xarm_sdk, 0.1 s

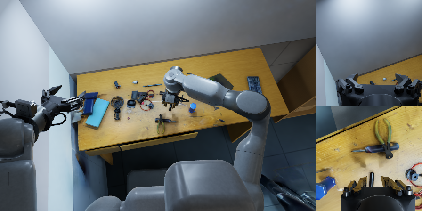R 536 -41 55, 0 0 -100, 23 97 0, 37. L 412 328 534, 79 -22 -58, -27 -96 -1, 89. Camera 40 56 1222, 40 -3 -92, -5 -100 1
right.set_servo_cartesian([535.5, -41.1, 55.2, 179.9, 0.2, 166.8])
right.set_gripper_position(348)
left.set_servo_cartesian([411.7, 327.6, 534.3, -179.0, -54.8, -16.8])
left.set_gripper_position(850)

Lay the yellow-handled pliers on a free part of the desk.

right.set_servo_cartesian([477.2, -15.3, 75.6, 179.6, 5.7, 171.2])
right.set_gripper_position(493)
